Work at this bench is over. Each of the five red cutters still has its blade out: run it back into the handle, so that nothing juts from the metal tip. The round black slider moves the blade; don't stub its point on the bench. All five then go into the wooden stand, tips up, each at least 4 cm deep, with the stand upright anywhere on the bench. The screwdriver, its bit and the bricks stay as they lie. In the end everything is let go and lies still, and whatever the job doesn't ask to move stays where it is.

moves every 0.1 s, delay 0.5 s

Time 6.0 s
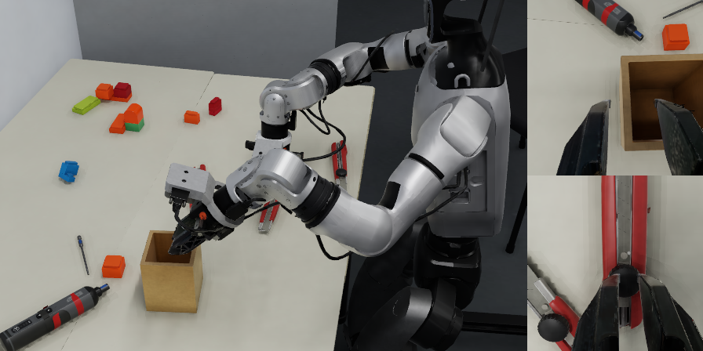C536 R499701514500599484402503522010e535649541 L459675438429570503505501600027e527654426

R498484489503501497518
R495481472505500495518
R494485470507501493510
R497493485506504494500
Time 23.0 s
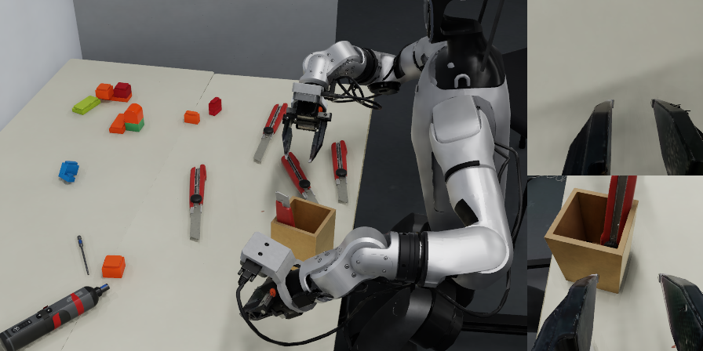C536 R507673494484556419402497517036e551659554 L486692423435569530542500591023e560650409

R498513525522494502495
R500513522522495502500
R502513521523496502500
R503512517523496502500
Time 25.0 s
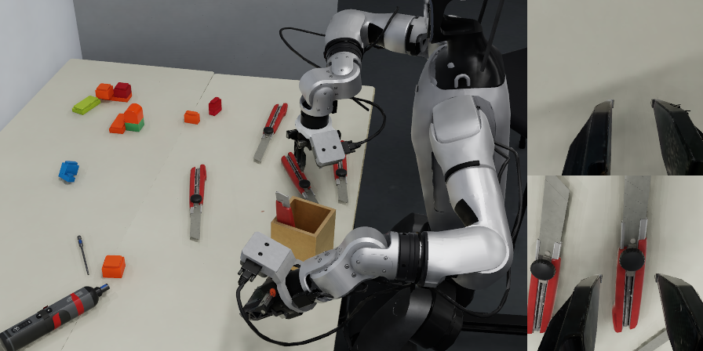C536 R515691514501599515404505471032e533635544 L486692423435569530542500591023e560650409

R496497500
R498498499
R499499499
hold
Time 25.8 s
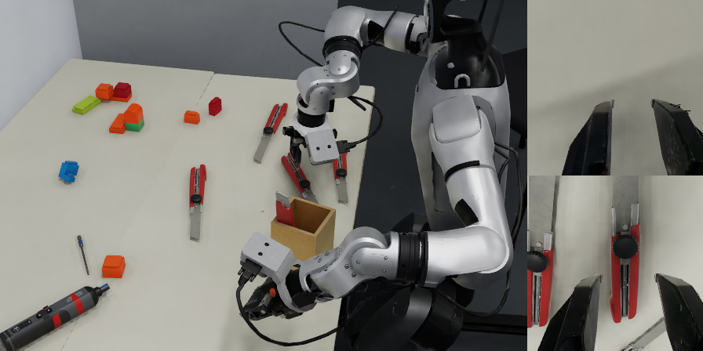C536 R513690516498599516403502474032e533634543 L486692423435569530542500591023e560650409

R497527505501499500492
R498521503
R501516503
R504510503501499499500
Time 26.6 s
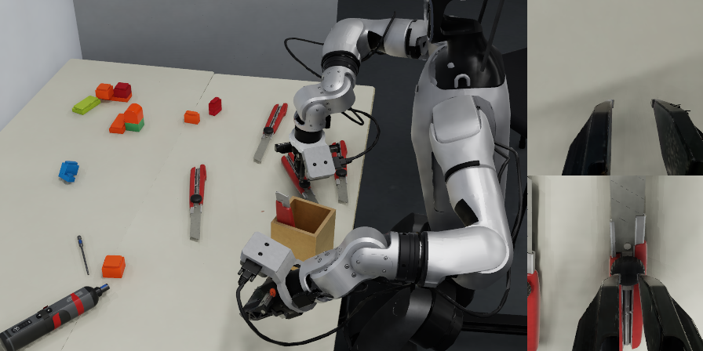C536 R513701517500599515403503475010e533640544 L486692423435569530542500591023e560650409

R496510537
R496510536501499499500
R496510537
R498510529
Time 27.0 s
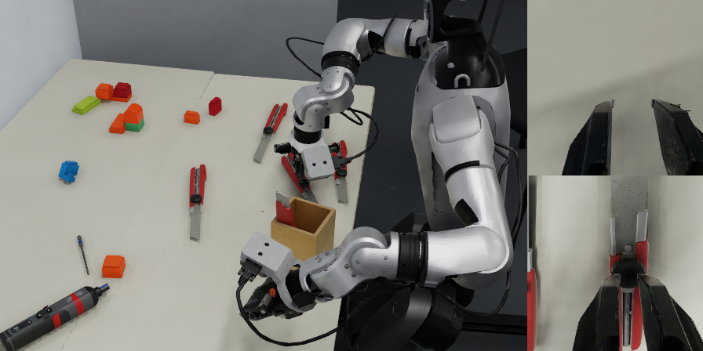C536 R511701521500599515403504474010e535639546 L486692423435569530542500591023e560650409

R500510522
R503509513500498497500
R504509509
R501500505501499500500
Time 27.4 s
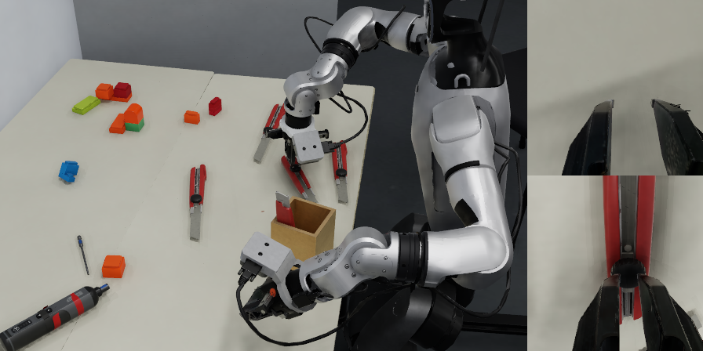C536 R508701533499599515403503475010e539637553 L486692423435569530542500591023e560650409

R498490504
R504483491503501501506
R509478475503500501506
R513483466503501501529
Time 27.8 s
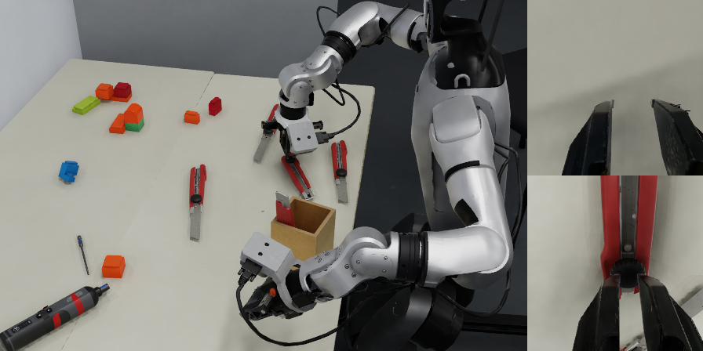C536 R506701538500599514404503473010e541636555 L486692423435569530542500591023e560650409

R513489469503501500526
R511493475503502500514
R507496485
R506500488
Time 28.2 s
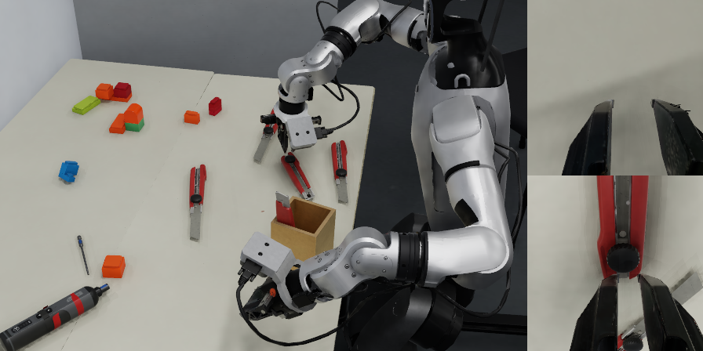C536 R506696536497599517404502474014e540634554 L486692423435569530542500591023e560650409

R506502489502500500500
R505502488
R504502491
R504502494502500500500
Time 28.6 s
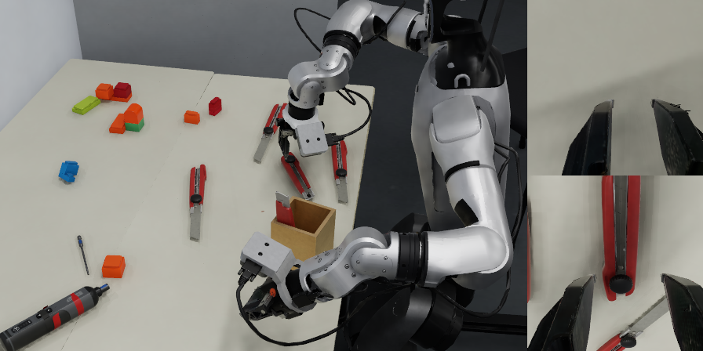C536 R509692526496598520403501474040e536633549 L486692423435569530542500591023e560650409

R504502494
R505502494502500500500
R504503494
R503502496502500499500
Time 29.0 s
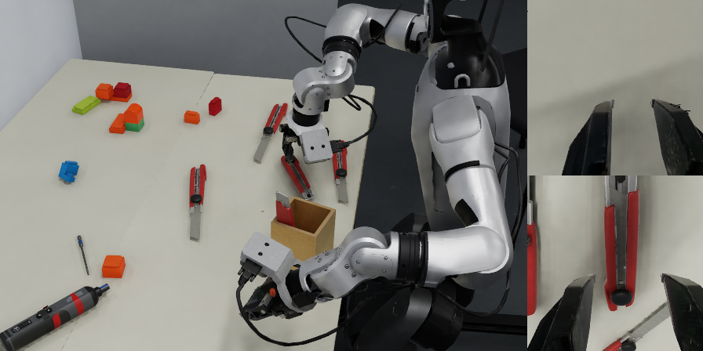C536 R510693521495598521403501474040e534634545 L486692423435569530542500591023e560650409

R502502499e497496494
R502501501
R503502502
R502502501
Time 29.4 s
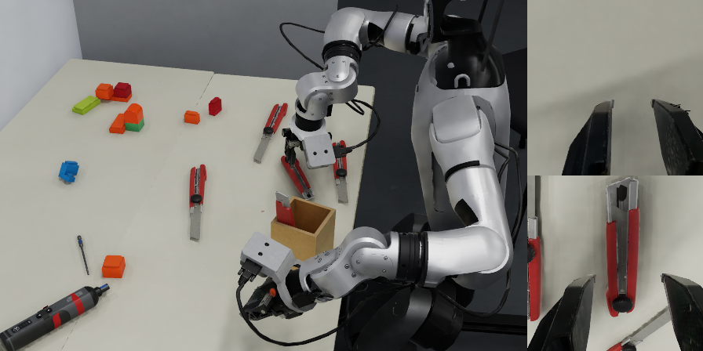C536 R512693518495597522404501474040e532634543 L486692423435569530542500591023e560650409

R501502501
R501502501
hold
hold
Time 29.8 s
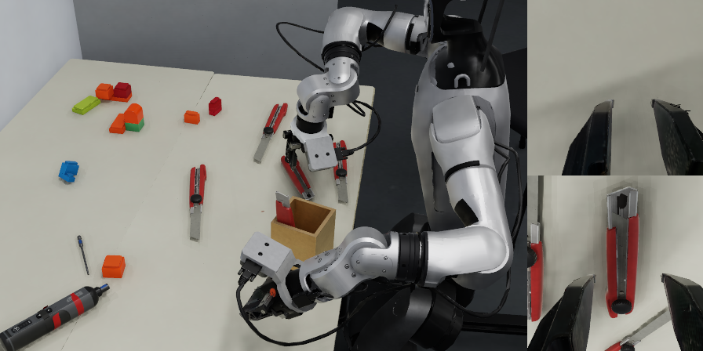C536 R512693518495597523404502473040e532633541 L486692423435569530542500591023e560650409

hold
hold
R500513502
R499526504
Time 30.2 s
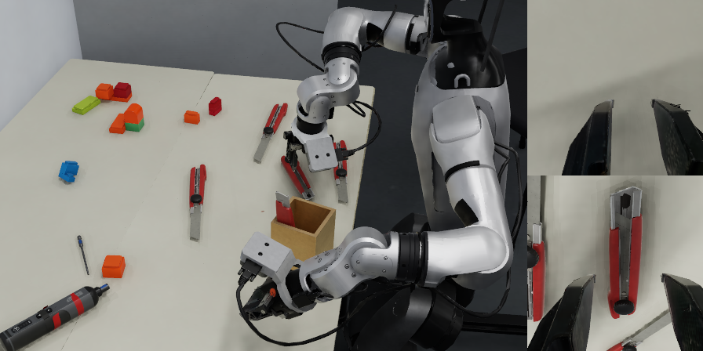C536 R512693518496597524404502473040e532635541 L486692423435569530542500591023e560650409

R498530504
R495527503
R495517502501500503492
R496509502501500502492
R496502501501500502474
R497501501500500501478
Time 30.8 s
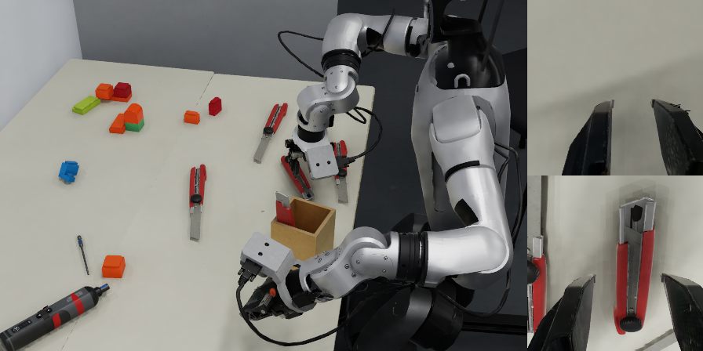C536 R513701519499597523404505474040e532638541 L486692423435570530542500591023e560650409

R498500500500499501485
R499500500500499501485
R498500500500499501485
R498499500
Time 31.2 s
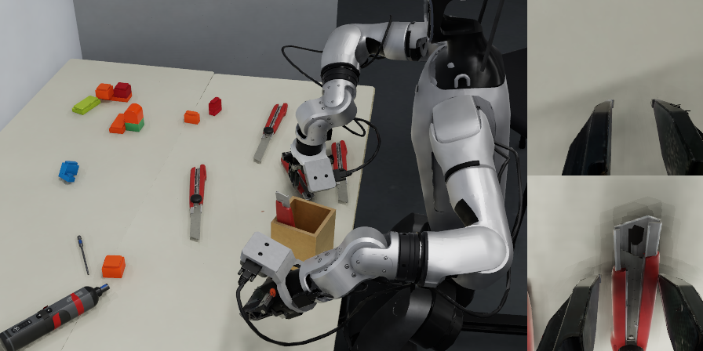C536 R512705519498597524403504475026e532642541 L486692423435570530542500591023e560650409

R498493500
R499486501
R499479501492501499490
R500477500484501497490
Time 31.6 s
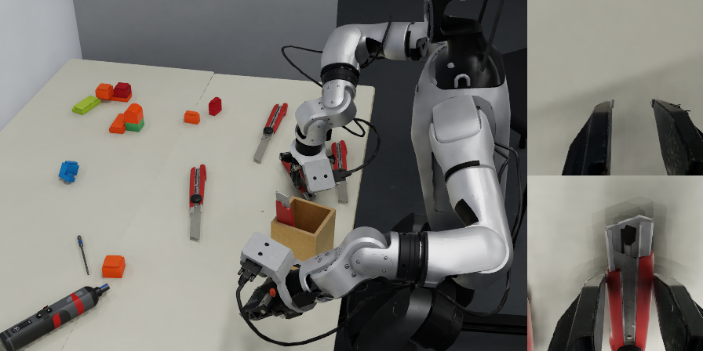C536 R512705519497597524403504475026e532641541 L486692423435570530542500591023e560650409

R500473498479502495490
R500471494477501494490
R497468493477502494490
R495466493476503495490
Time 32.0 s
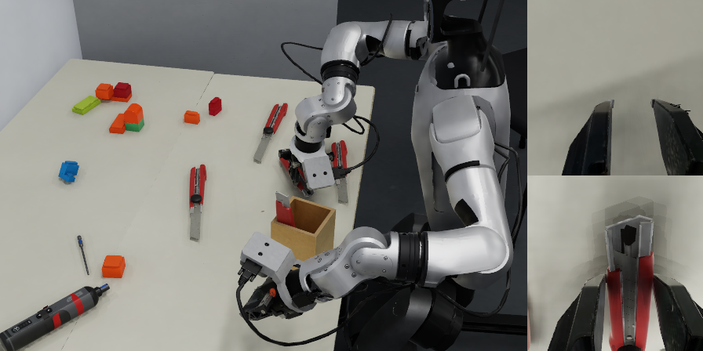C536 R511702520496597522403502474026e534640543 L486692423435570530542500591023e560650409

R492464492477505496490
R492463491477506496490
R490463487477507497490
R489464487477508497490
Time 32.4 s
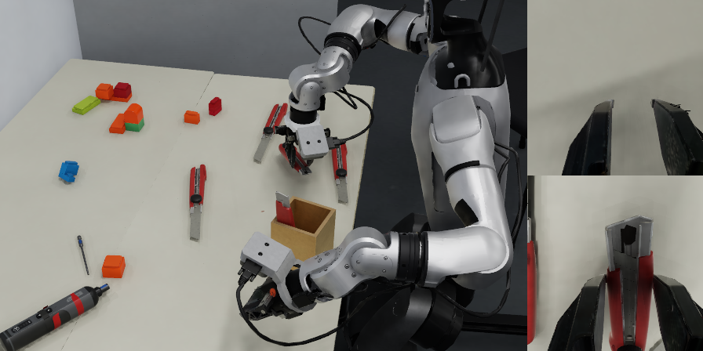C536 R510694522501600499402501478026e539635553 L486692423435570530542500591023e560650409

R488464483477509498490
R487465481477510498490
R486466477478511499490
R486468475478512500490
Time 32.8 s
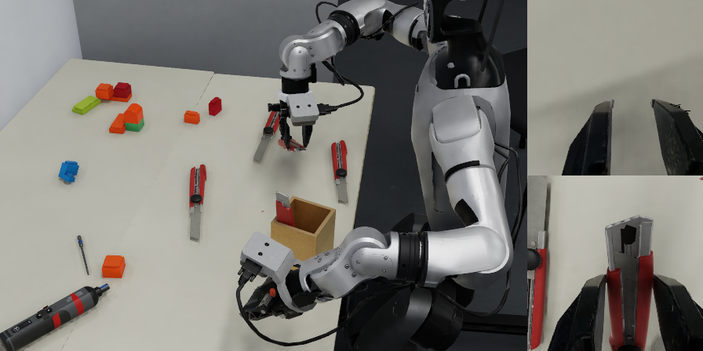C536 R507683521505596474401501486026e543633557 L486692423435570530542500591023e560650409

R486470473478513501490
R486471472478513501490
R487473470479512502490
R487474470479512502490
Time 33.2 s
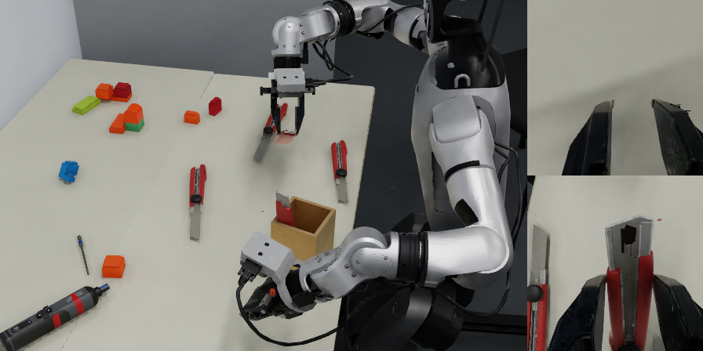C536 R503673515502587451400501498026e544633558 L486692423435570530542500591023e560650409

R488476472480512503490
R491478474481511503490
R494481481486508503490
R496482484487507504490
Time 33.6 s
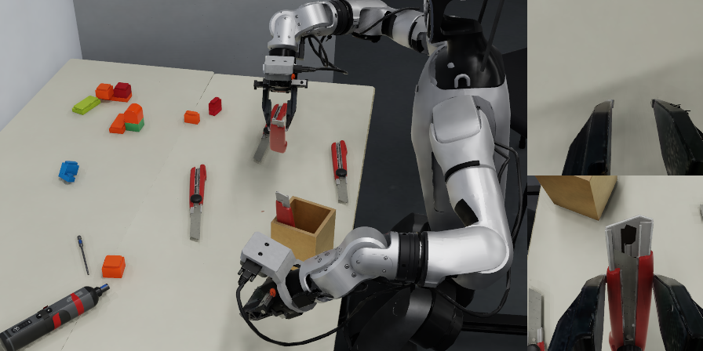C536 R497666505490572431401501516026e543636557 L486692423435570530542500591023e560650409

R496484485488506504490
R498485485489505503490
R498485487490504503490
R500488492493502502490
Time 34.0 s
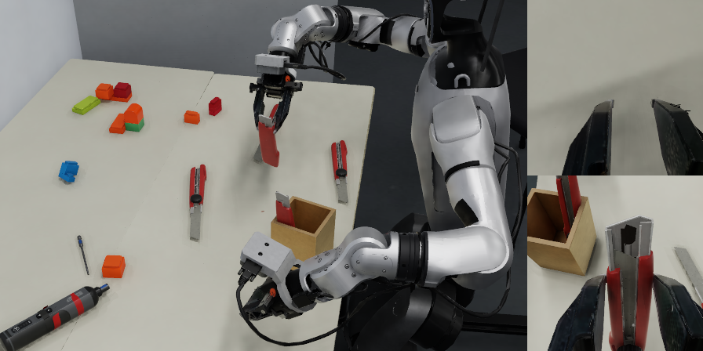C536 R494662498479560422404503528026e542640556 L486692423435570530542500591023e560650409

R500489492492503503490
R499487491491504504490
R499486489489505505490
R499485490489505505490
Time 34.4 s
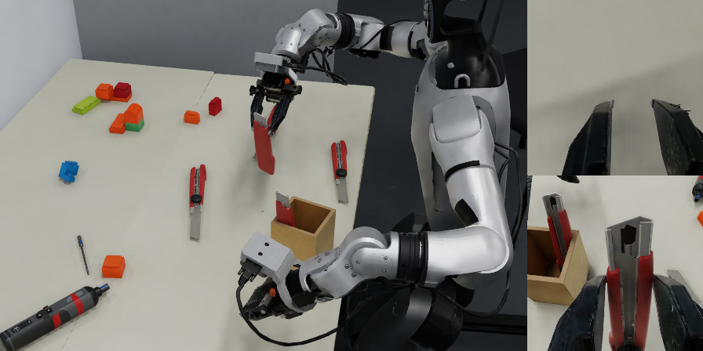C536 R492660494470551419407503536026e543643555 L486692423435570530542500591023e560650409

R501487493492502504490
R502488495495500503490
R502489496497499502490
R502491497
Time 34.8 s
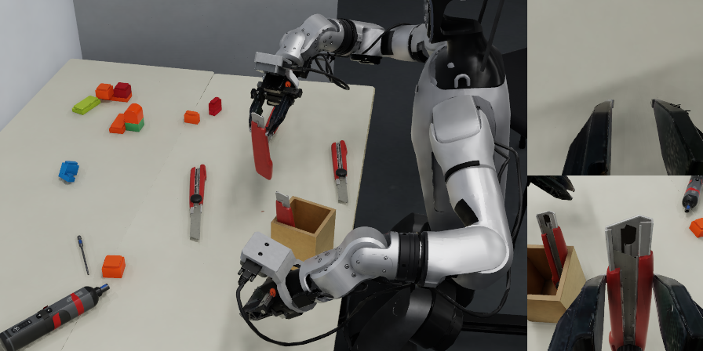C536 R491659493464544418409503542026e543647555 L486692423435570530542500591023e560650409

R503492497
R503492497
R502494497
R501496498
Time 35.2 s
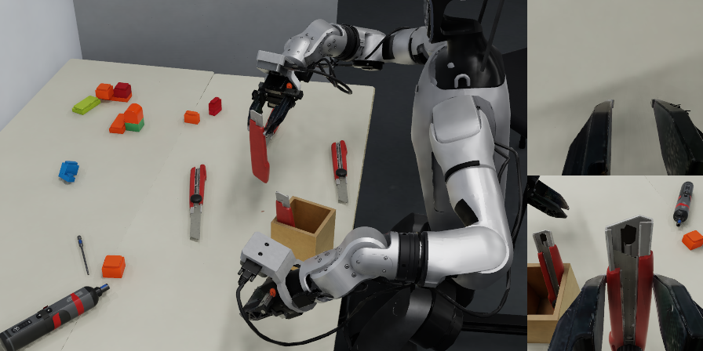C536 R490658491460539417411503545026e544649555 L486692423435570530542500591023e560650409

R500497499
R500498499
hold
hold
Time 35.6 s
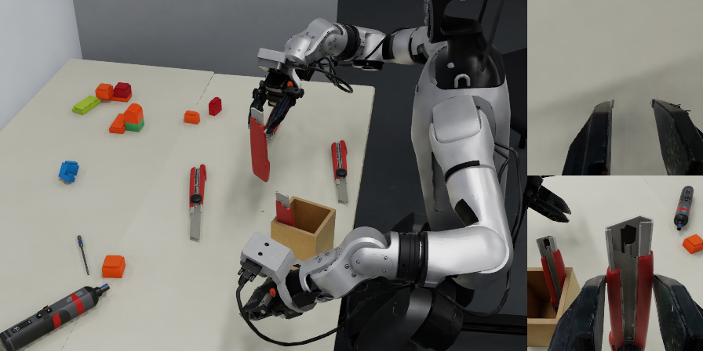C536 R491657491460538416410503544026e544649555 L486692423435570530542500591023e560650409

hold
R511495491
R521490482500501499490
R530487475
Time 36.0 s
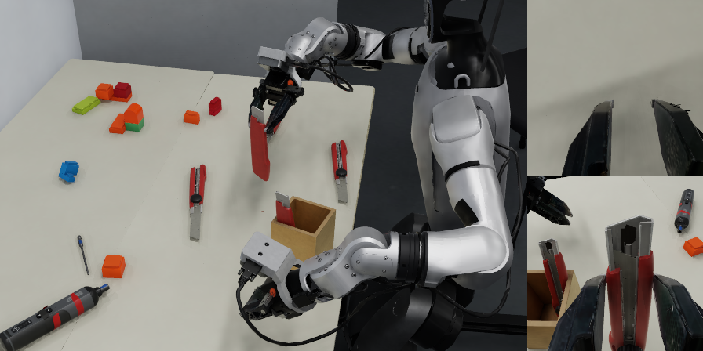C536 R491656491460537416410503544026e544649554 L486692423435570530542500591023e560650409

R522493483
R522493484501501497490
R523492482501502497490
R531489475501500497490
R521495485
R516499480502501497490
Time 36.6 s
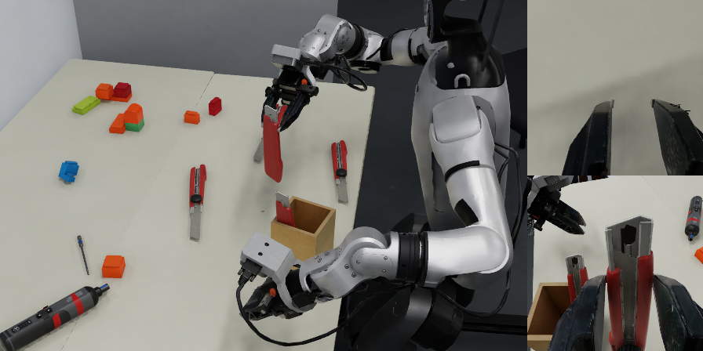C536 R499652483460536416410503544026e542649552 L486692423435570530542500591023e560650409

R512500473501502498490
R512501476
R502509480502501497490
R495513477502502498490
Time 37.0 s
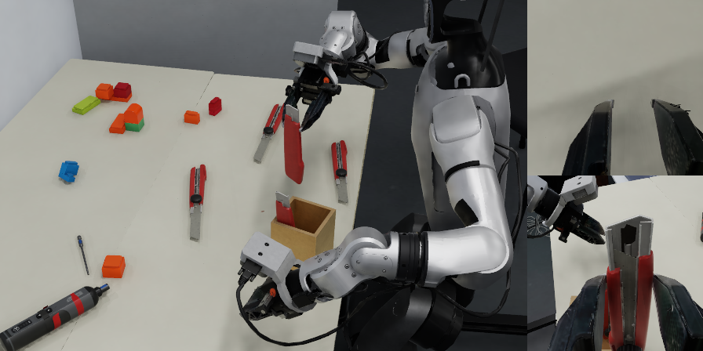C536 R507647476460537416410504544026e538649548 L486692423435570530542500591023e560650409

R496523479502501499490
R494532491503503500490
R497537497504502500490
R503535495503500501490e511525495
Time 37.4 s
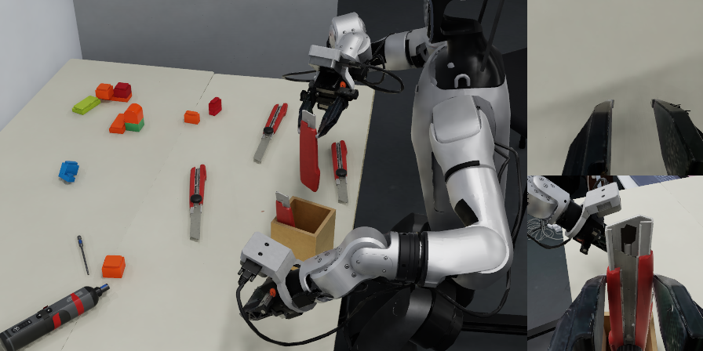C536 R511646467461537416411505544026e534649541 L486692423435570530542500591023e560650409

R504535494503500502490e512525495
R504535495504500503490
R502524497504500503490
R502521496503500502490
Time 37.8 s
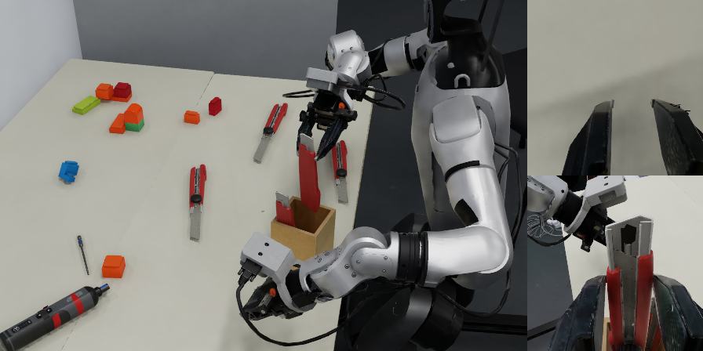C536 R510654463460540417411506546026e535653538 L486692423435570530542500591023e560650409

R503521495
R503524496503499500490
R502517497
R501514496504499499490
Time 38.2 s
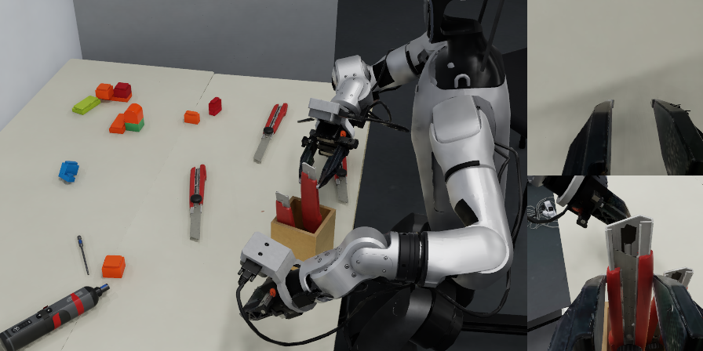C536 R511665462459542419411504546026e538659537 L486692423435570530542500591023e560650409

R500513495505500499490
R500513494506500498490
R500513495506499498490
R501513495506499498490
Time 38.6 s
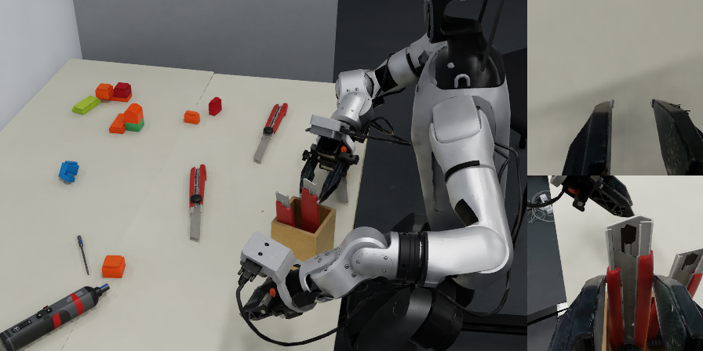C536 R511671460460544420411502546026e539661536 L486692423435570530542500591023e560650409

R500513496506500498490
R501512496505500498490
R501510498504500499490
R502508499
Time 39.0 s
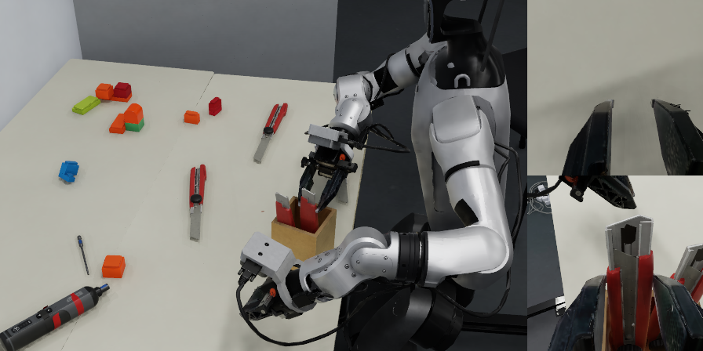C536 R510674458460548422411501546026e538661534 L486692423435570530542500591023e560650409

R502504499
R502503499
R502503500
R502503500
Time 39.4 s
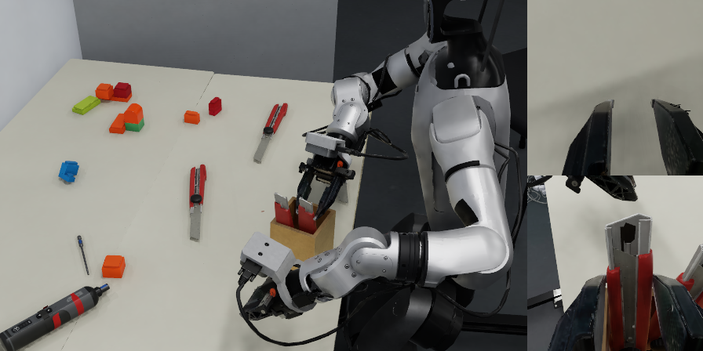C536 R510676457461552424411501546026e538661532 L486692423435570530542500591023e560650409

R502503500
R502502500
R502502499
R502501500
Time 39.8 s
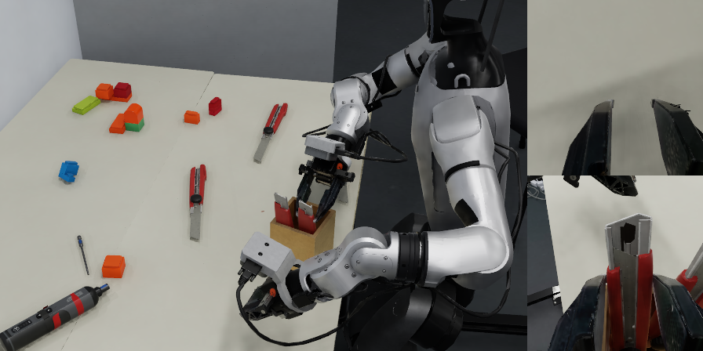C536 R510676457461552424411500546026e538661531 L486692423435570530542500591023e560650409

hold
hold
hold
hold
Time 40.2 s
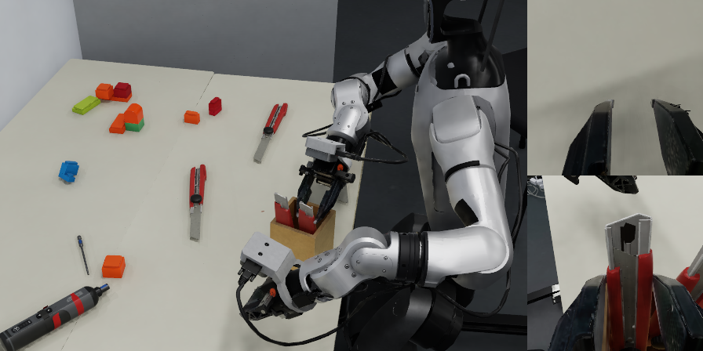C536 R510677458461553425411500546026e538661531 L486692423435570530542500591023e560650409

R500500500500500499514
R500500500500500499507
hold
hold
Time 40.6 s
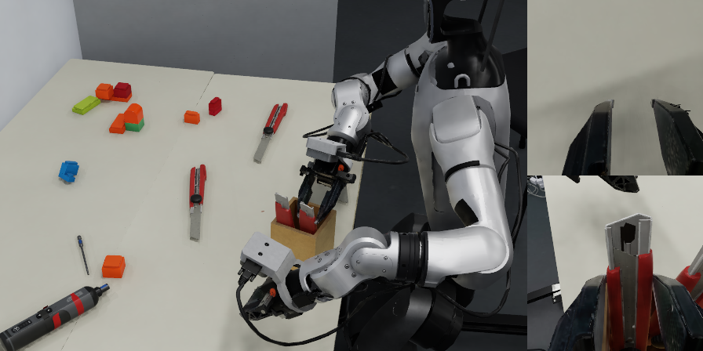C536 R510677457461553425411500546026e538661531 L486692423435570530542500591023e560650409

R501490505
R504481510
R511478520
R516481529
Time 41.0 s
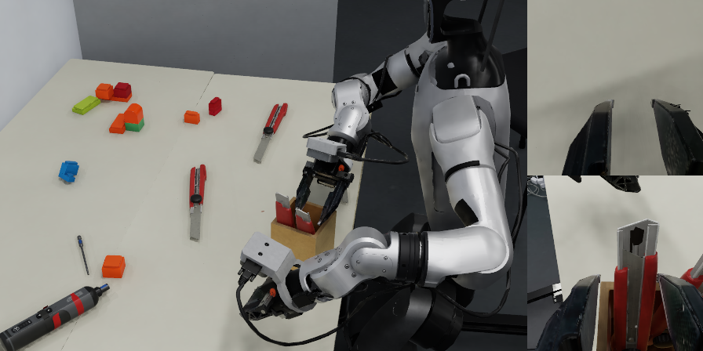C536 R511677457461553425411500546033e538661531 L486692423435570530542500591023e560650409

R516486527
R517494527503494499500
R517502531507489497500
R513504526507490497500
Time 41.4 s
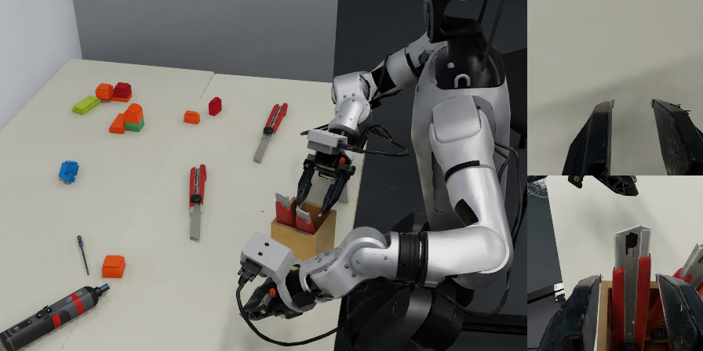C536 R512672460461553425411501546033e538660534 L486692423435570530542500591023e560650409

R514505526507491496500
R514507529508492497500
R513509536510492497500
R513510536510492497500
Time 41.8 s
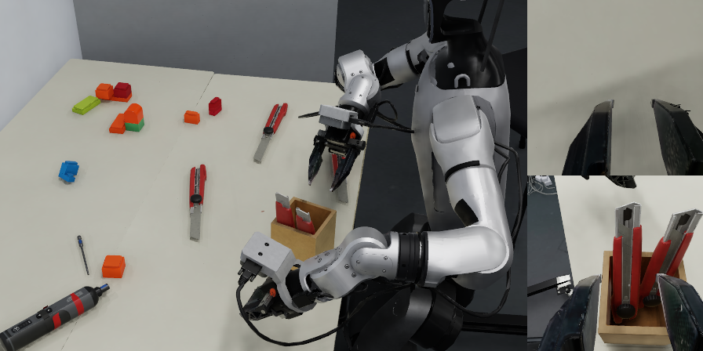C536 R517670472465556425409499542033e540657542 L486692423435570530542500591023e560650409

R509510538510493498500
R508511538510494499500e524481528
R506511538511495500500e526477527
R506511538511495499500
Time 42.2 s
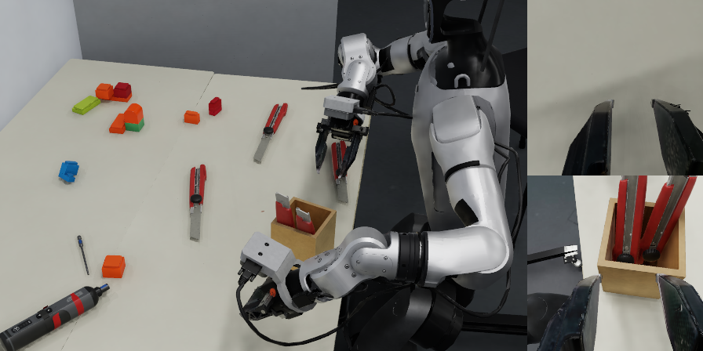C536 R522672482477565428405501531033e544653551 L486692423435570530542500591023e560650409

R507512535510494498500
R505514537512494498500
R505515538513494499500
R503513534513495499500
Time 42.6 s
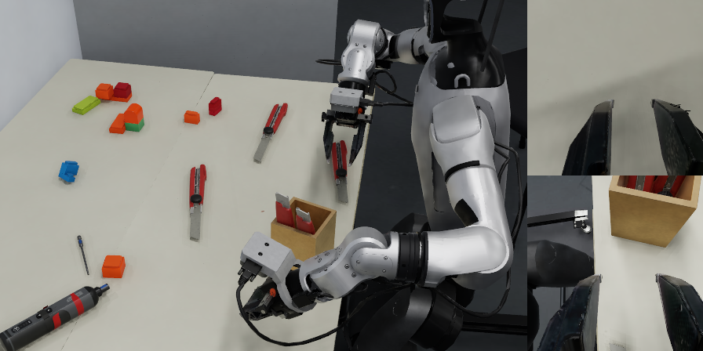C536 R526676497484574435403500524033e551648560 L486692423435570530542500591023e560650409

R503514532514496498500
R502514530514496498500
R500514529513497498500
R499513524513498498500
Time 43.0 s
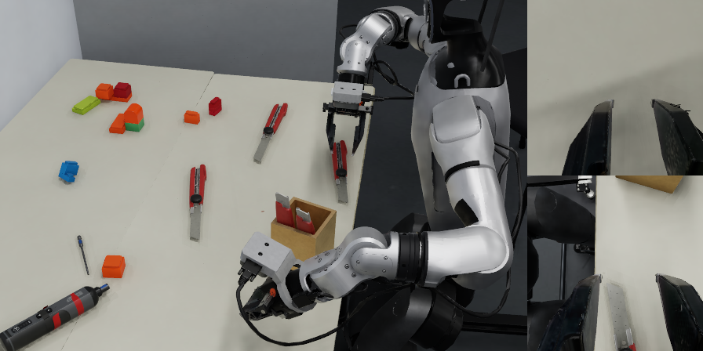C536 R529680509491583445401500517033e560641566 L486692423435570530542500591023e560650409

R498512520513498498500
R499512518512499498500
R499511516511500498500
R499510513510501499500
